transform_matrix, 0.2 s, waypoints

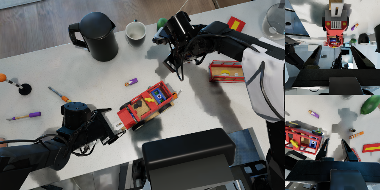R 447 -102 187, 27 17 -95, 64 -76 5, 37. L 272 124 160, 28 -63 -73, 92 39 1, 85. Camera 169 52 816, 26 -5 -96, -18 -98 0
right matrix: 0.715 0.645 0.270 0.447 0.623 -0.763 0.171 -0.102 0.316 0.046 -0.948 0.187; gripper: 0.037
left matrix: -0.281 0.919 0.276 0.272 0.673 0.394 -0.627 0.124 -0.685 0.010 -0.729 0.160; gripper: 0.085

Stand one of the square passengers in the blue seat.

right matrix: 0.789 0.530 0.311 0.456 0.506 -0.847 0.162 -0.103 0.349 0.030 -0.937 0.178; gripper: 0.036
left matrix: -0.281 0.919 0.276 0.272 0.673 0.394 -0.626 0.124 -0.685 0.010 -0.729 0.160
